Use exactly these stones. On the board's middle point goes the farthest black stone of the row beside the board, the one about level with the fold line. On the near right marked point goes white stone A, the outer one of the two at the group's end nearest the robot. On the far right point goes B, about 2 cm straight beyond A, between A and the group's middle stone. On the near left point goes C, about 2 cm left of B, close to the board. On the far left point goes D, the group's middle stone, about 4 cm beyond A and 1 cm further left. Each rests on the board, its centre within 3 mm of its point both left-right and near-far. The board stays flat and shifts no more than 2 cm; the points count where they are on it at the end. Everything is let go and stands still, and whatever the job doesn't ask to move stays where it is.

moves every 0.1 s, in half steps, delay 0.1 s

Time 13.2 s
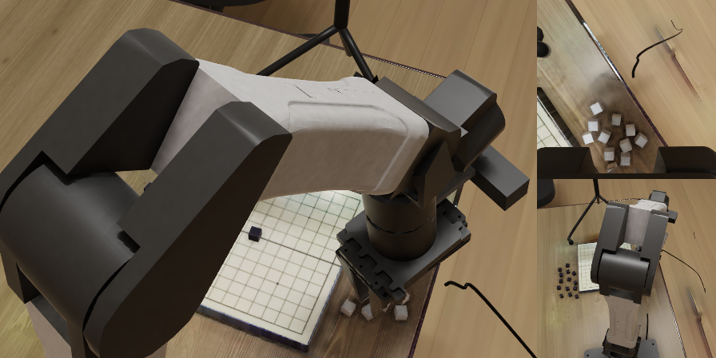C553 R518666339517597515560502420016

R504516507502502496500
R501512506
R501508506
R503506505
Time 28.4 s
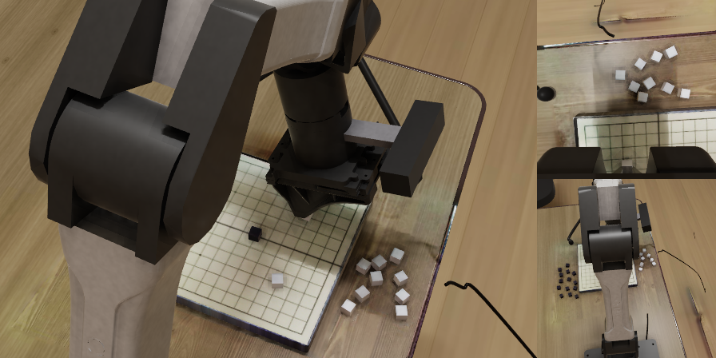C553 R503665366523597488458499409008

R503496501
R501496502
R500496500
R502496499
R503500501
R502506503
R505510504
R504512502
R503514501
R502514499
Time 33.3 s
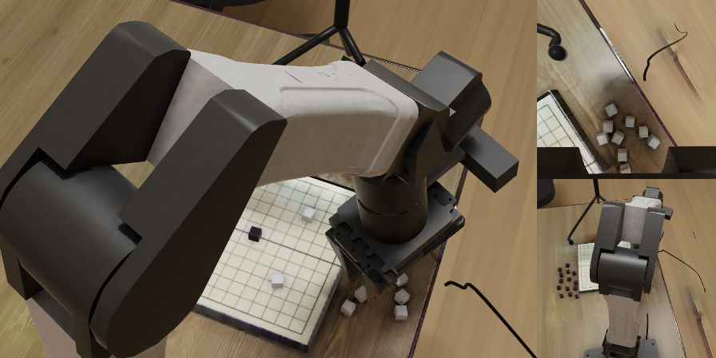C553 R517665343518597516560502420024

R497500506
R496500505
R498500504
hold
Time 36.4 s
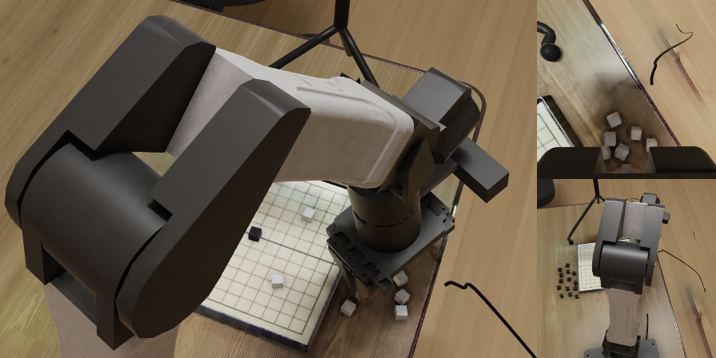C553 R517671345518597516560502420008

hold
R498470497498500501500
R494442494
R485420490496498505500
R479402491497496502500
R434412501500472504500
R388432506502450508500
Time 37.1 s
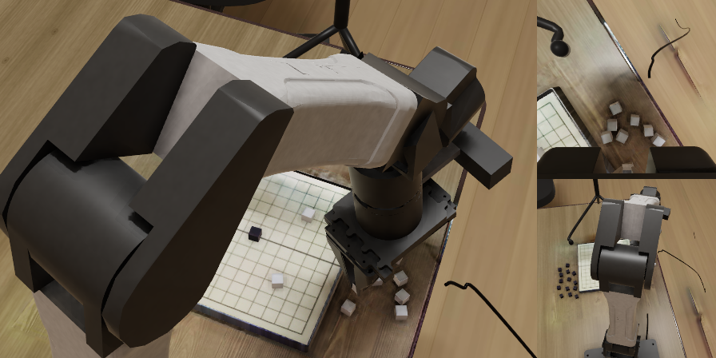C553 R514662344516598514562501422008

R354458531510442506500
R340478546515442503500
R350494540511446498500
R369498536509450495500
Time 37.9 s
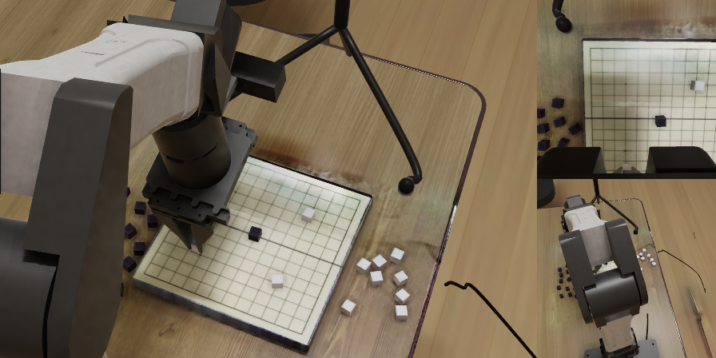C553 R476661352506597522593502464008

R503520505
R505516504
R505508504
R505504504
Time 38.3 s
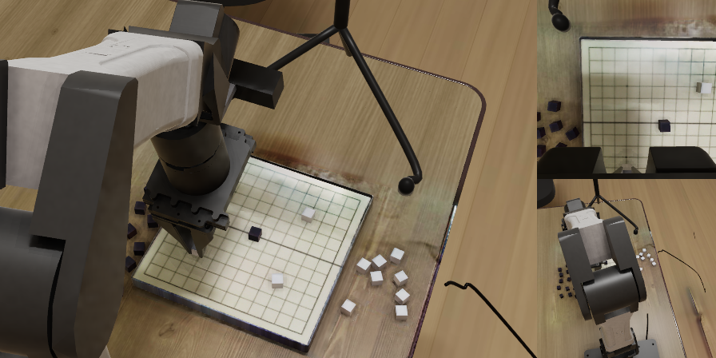C553 R476664353507597522593502463008

R504502502
R503502501
hold
hold
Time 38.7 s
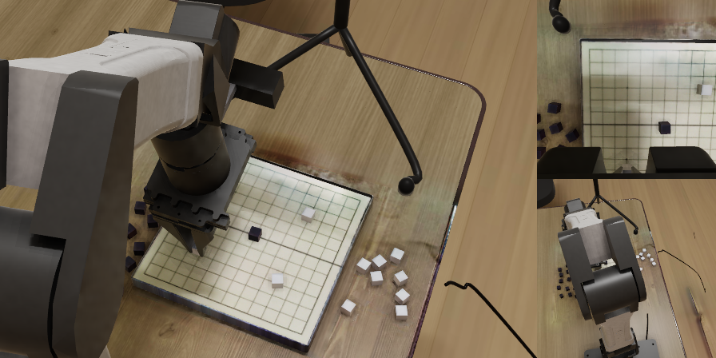C553 R477664353507597523593502463008

hold
hold
hold
hold
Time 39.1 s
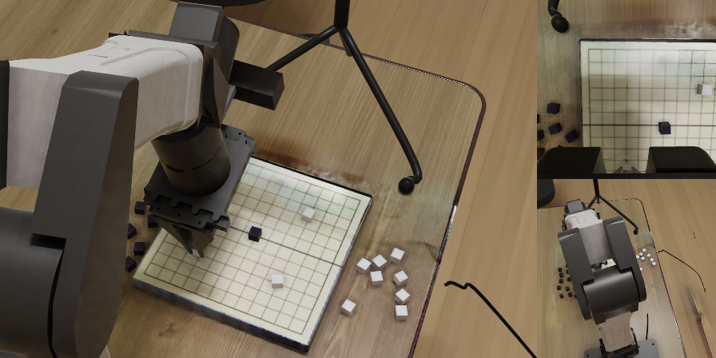C553 R477664353507597523593502463008

hold
R501504502
R500508504
R500512504
R500514504
R499512503
R501510502
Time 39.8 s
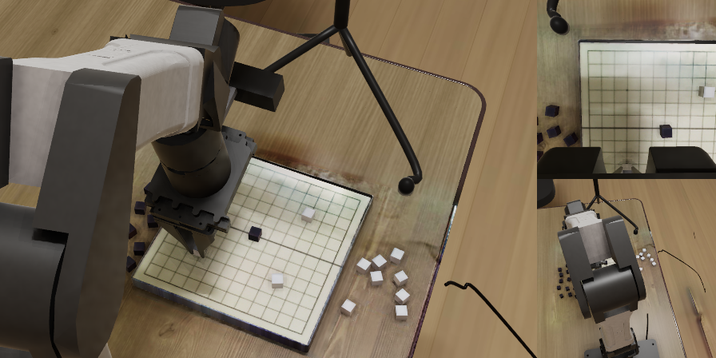C553 R477665353507597523593502463008

R501506502
R501506502
R500506500
R499506498
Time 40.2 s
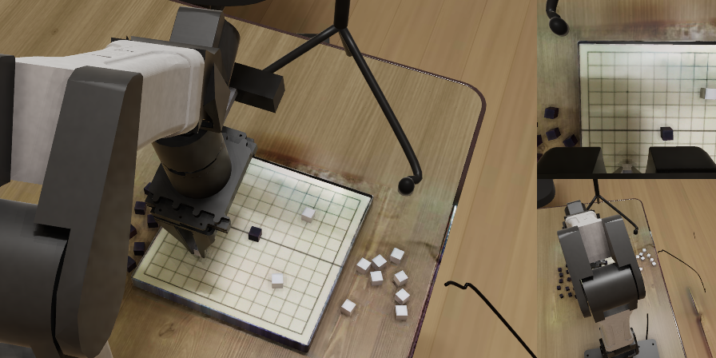C553 R477666354507597524593502463008

R499504498
hold
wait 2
R500498500500500500516
R500494500500500500516
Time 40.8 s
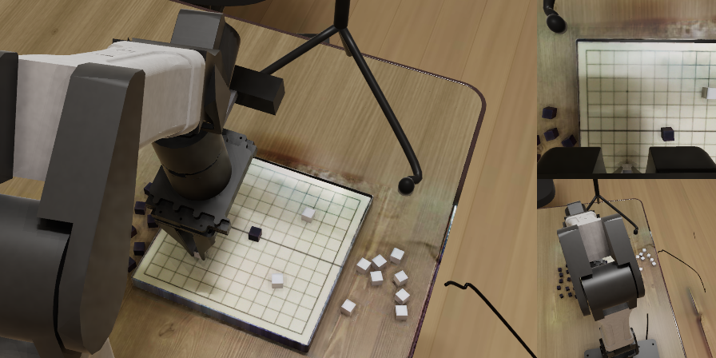C553 R477666354507597523593502463013

R500494500500500500510
R500494500
R500474500
R499454498
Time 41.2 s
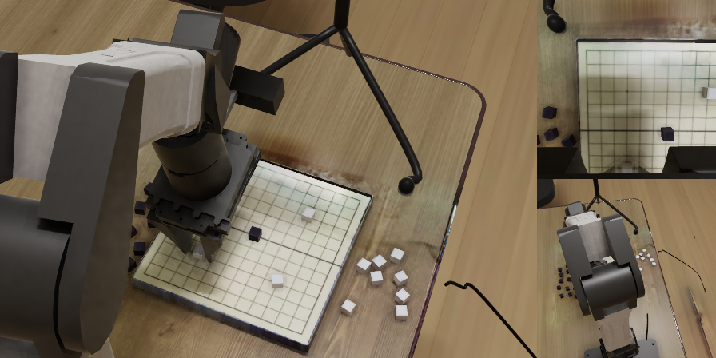C553 R477666353507597523593502463024

R502440492499492503500
R506428490501484506500
R534430492506466506500
R563436494509452504500
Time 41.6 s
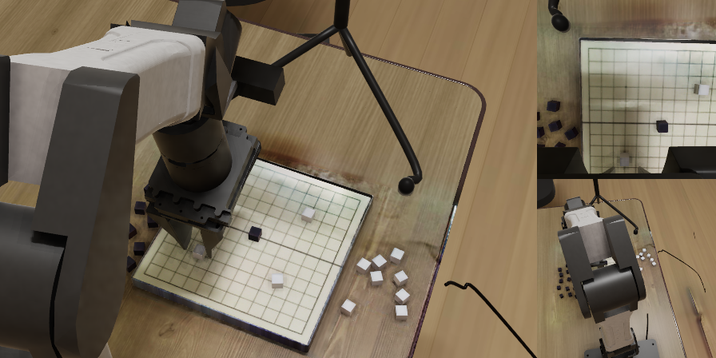C553 R478661352505598521594502467024

R597460493509436504500
R616478493509426504500
R628486491507422505500
R630494490506420503500
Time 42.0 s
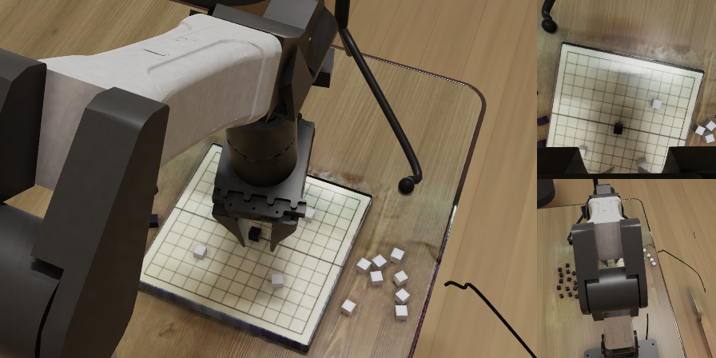C553 R498658350499597525599504489024

R619498490506428503500
R606498492508438502500
R584502510511456498500
R566506522513474495500
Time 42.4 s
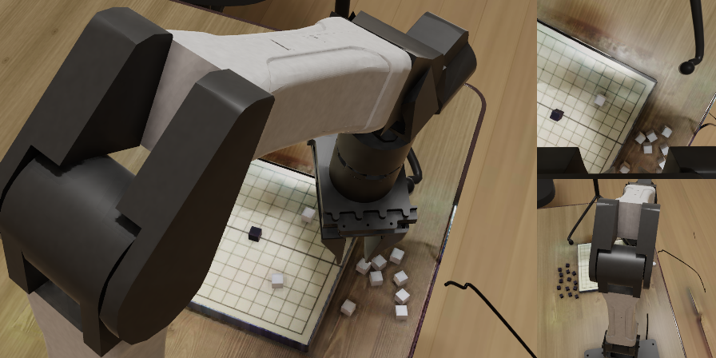C553 R518660347493597525599504513024

R526518513505490497500
R502526503499502498500
R499520503
R497520499
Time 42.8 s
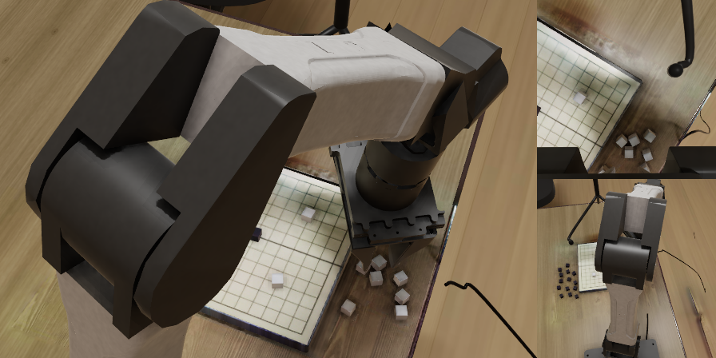C553 R520663347493597525599504515024

R501512502
R502508503
R501504502
R500504500
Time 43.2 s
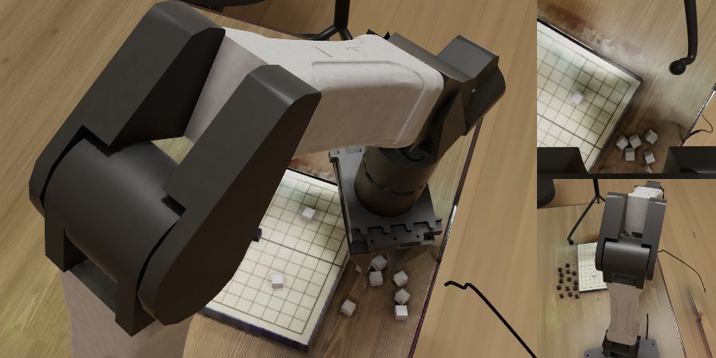C553 R520664347493597525599504514024

R500504500
R500504500
hold
hold
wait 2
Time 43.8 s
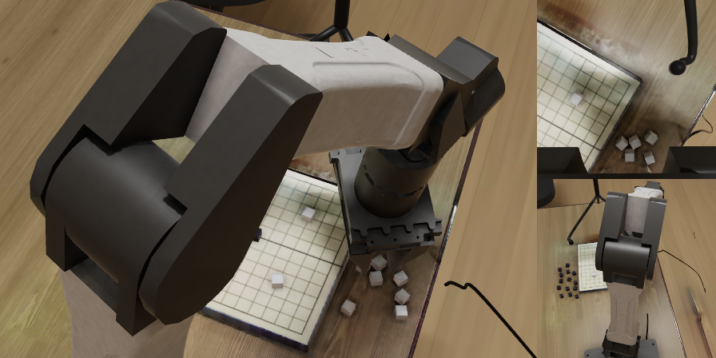C553 R520664347493597525599504514024

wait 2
R499508503
R500514504
R500518504
R501518506
R501512506
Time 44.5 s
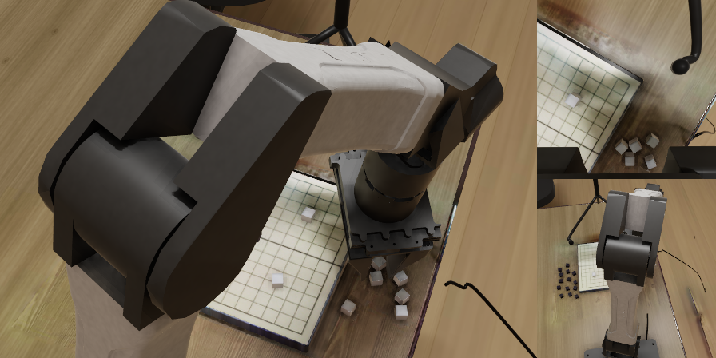C553 R520667347493597524599504513024

R501508506
R501504506
R500502504
R500500504
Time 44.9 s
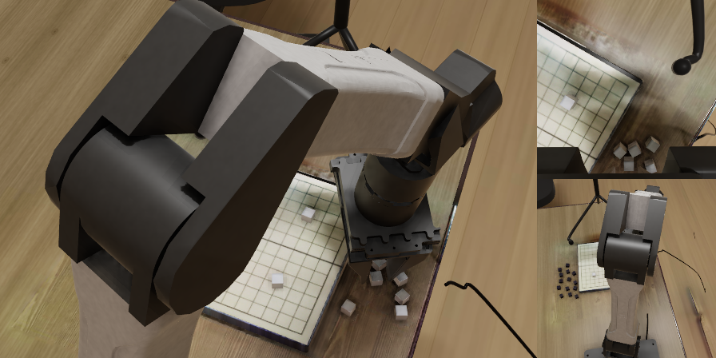C553 R521668348493597524599504513024

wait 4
R499502503
R499506503
R500508500
R500512500
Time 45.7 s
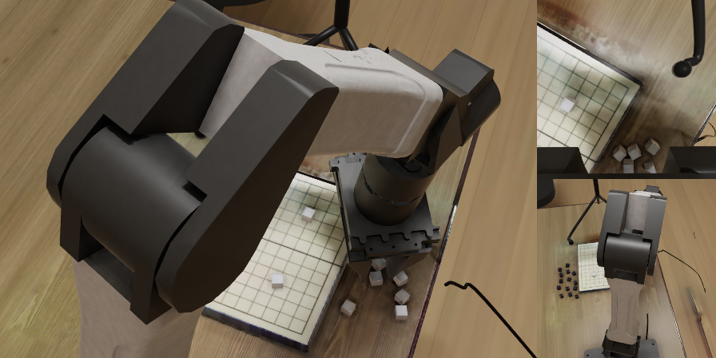C553 R521669348493597525599504514024

R499512498
R500512500
R500506500
hold
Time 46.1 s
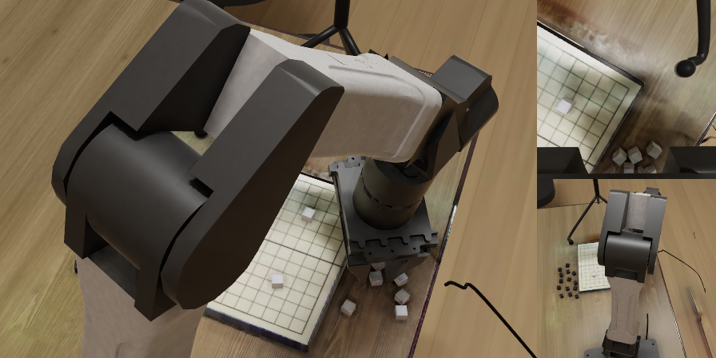C553 R520670348493597524599504514024

hold
hold
R499502498500500500483
R499502498500500500483
R499500498500500500495
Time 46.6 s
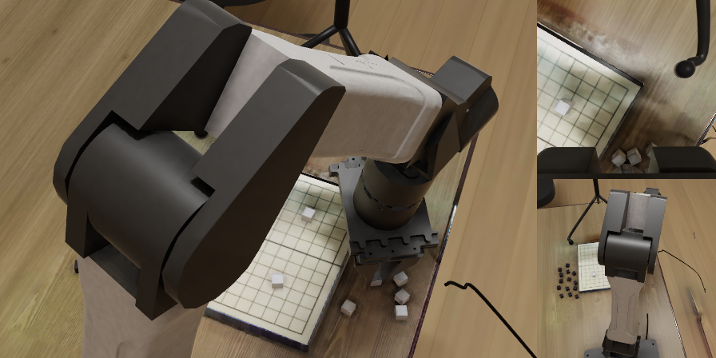C553 R521671348493597525599504514008

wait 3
R497470495499500503500
R493442492
R485418490498502504500
R482396492498504504500
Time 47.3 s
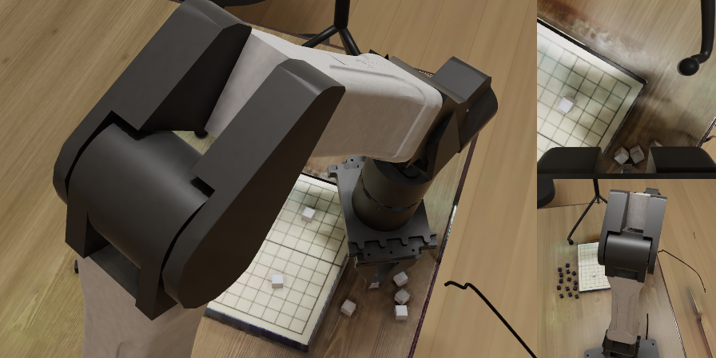C553 R519669347491597522599507514008

R472392523505516497500
R457402550509528492500
R424438569508542493500
R406466577509556495500
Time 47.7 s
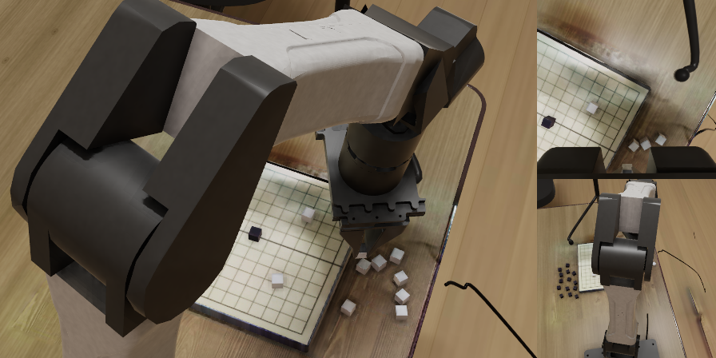C553 R512659353494597523600504506008

R400476592510568497500
R405478603511578496500
R412482596512578497500
R424488592511574498500
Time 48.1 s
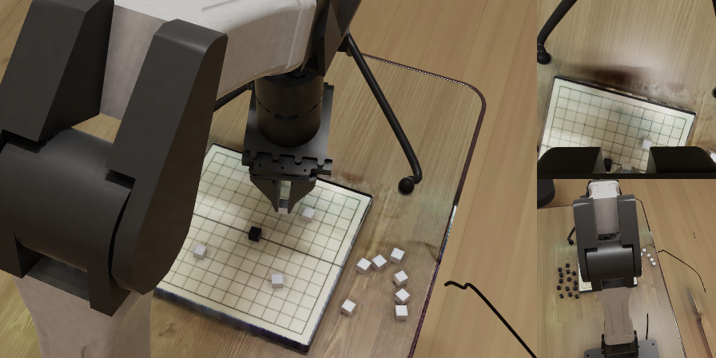C553 R493658365502597524598503480008

R449508559506560499500
R466524529500546500500
R488522511499532498500
R500522507502520499500
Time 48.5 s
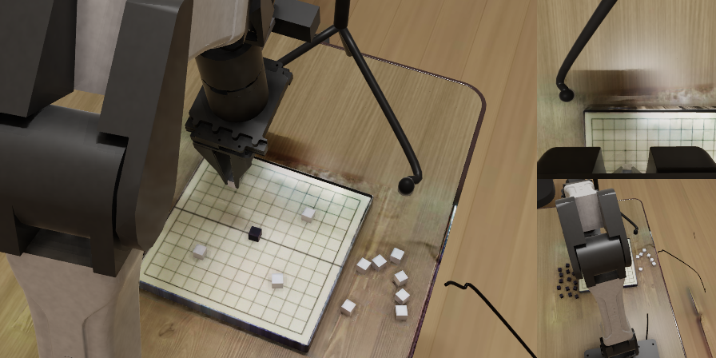C553 R484661372508597523591502459008

R505518504502512499500
R506514506502506499500
R507506508
R507502508
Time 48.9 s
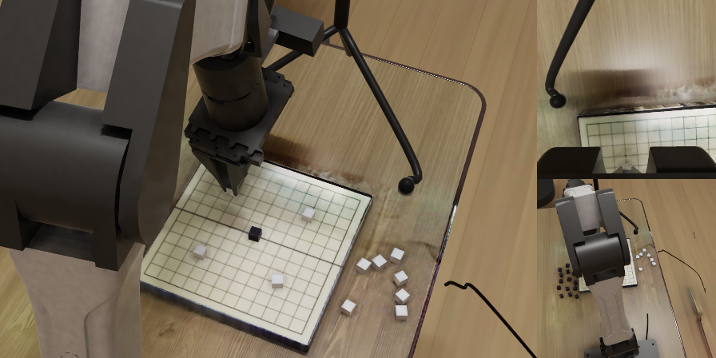C553 R484664372509597522589502455008

R505500504
R504500502
R505500501
R504500502
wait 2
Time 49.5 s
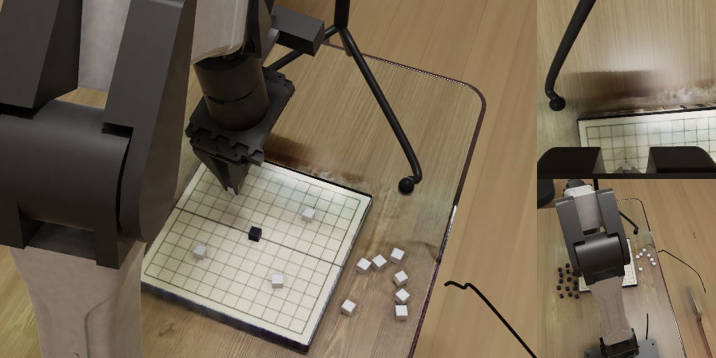C553 R485664372509597522589502455008

R502498503
R502496503
R502498503
R502498503
R502496503
R501502506
R502506508
R501510509
R502510511
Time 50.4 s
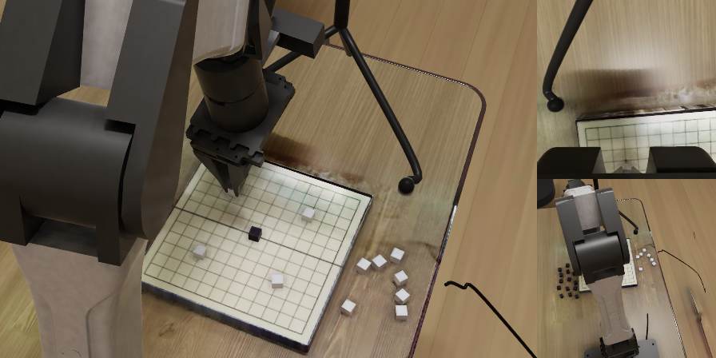C553 R485665372509597522589502454008

R501506509
R501504506
R501502506
R500500504
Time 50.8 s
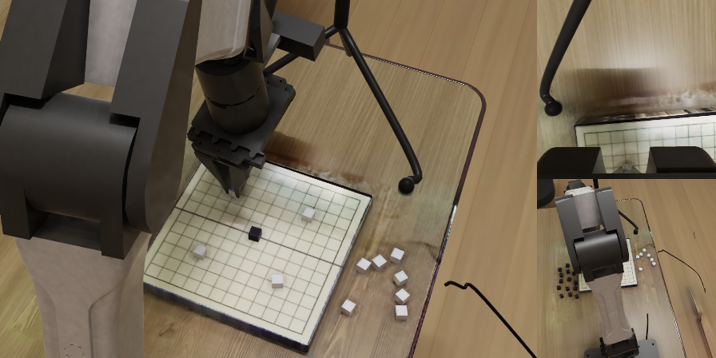C553 R485666373509597522589502454008

hold
hold
hold
R500498500500500500518
R500496500500500500518
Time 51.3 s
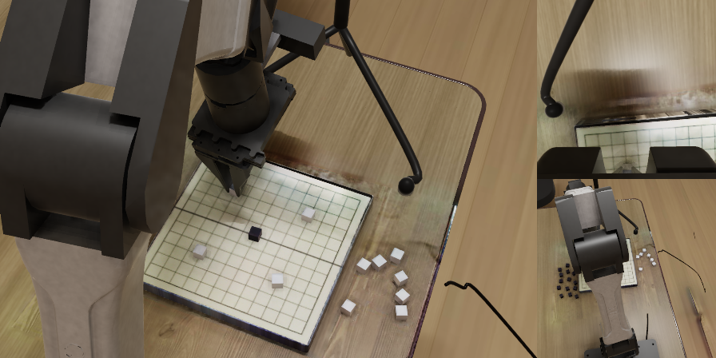C553 R485666373510597523589502454014

R500496500500502500512
hold
R500474500
R499452498
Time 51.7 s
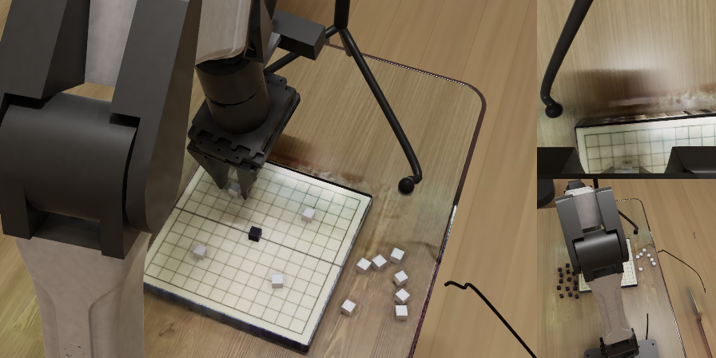C553 R485666373510597523589502454026

R504436486498502501500
R508428470494504501500
R495428431491494505500
R485424402490486510500
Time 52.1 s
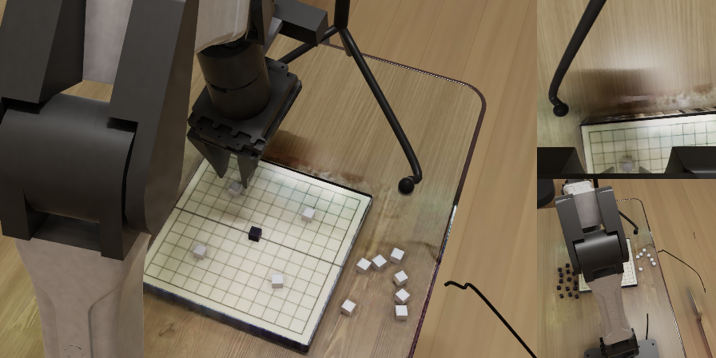C553 R485661372509597521588501453026

R481418382494486510500
R479424367493486508500
R480438369493488508500
R481450375493490508500
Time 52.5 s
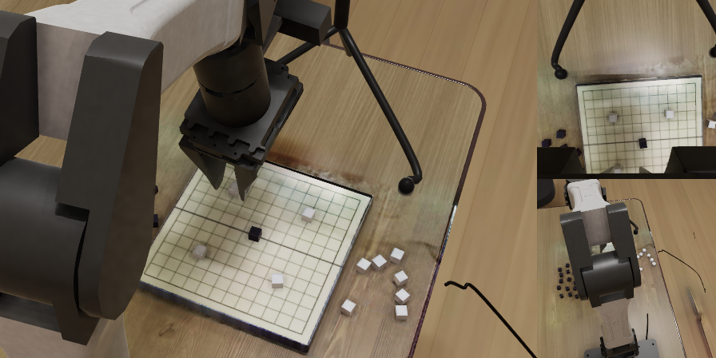C553 R485649358508597522590502456026

R490474414498498504500
R495494447501504497500
R496502472
R497502483
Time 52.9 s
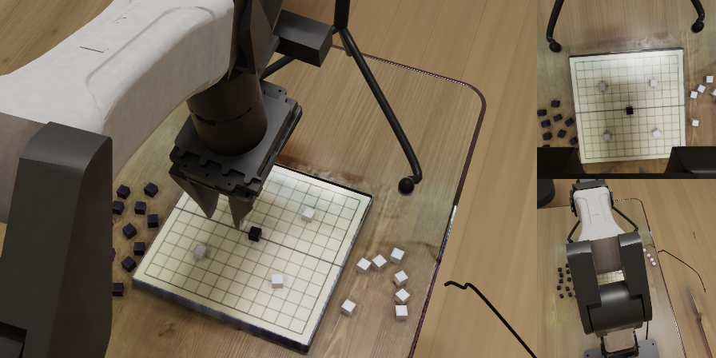C553 R484647349508597521590502456026

R499496491
R498494492
R498494492
R498494492
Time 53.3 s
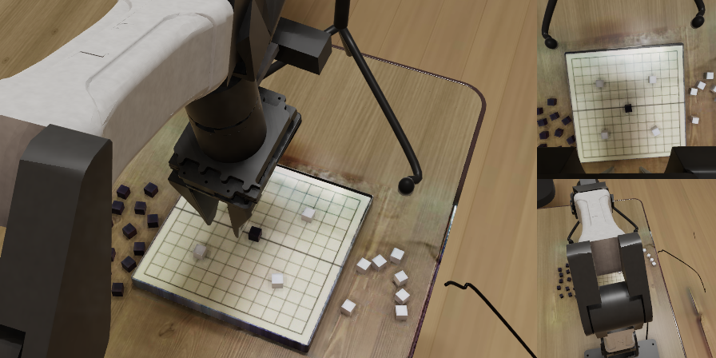C553 R484647348509597522589502455026

R499494494
R500498496
hold
hold
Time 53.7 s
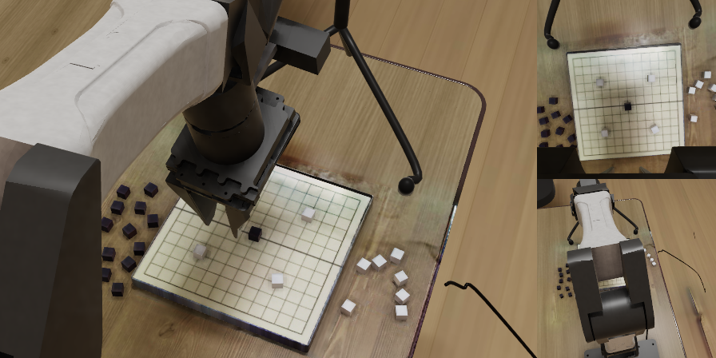C553 R484646348509597523589502455026

hold
hold
hold
hold
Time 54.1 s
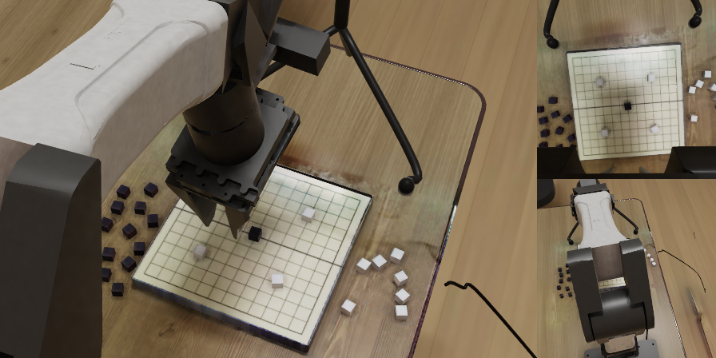C553 R484646348509597523589502455026

hold
hold
hold
hold
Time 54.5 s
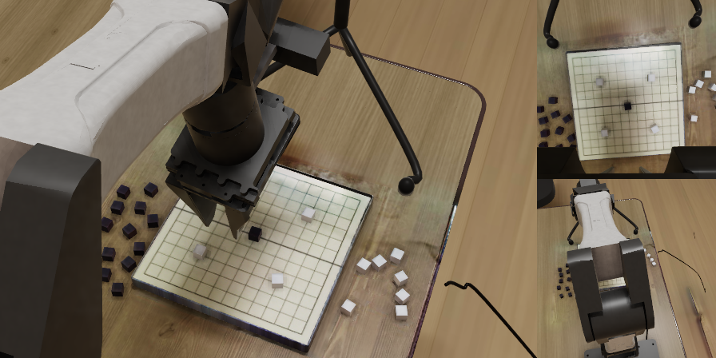C553 R484646348509597523589502455026

hold
hold
hold
hold
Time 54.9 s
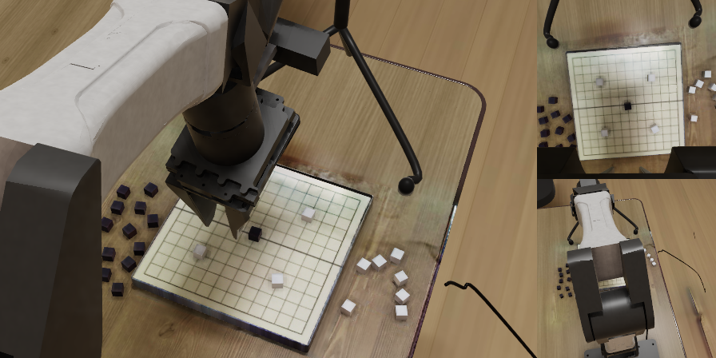C553 R484646348509597523589502455026

done
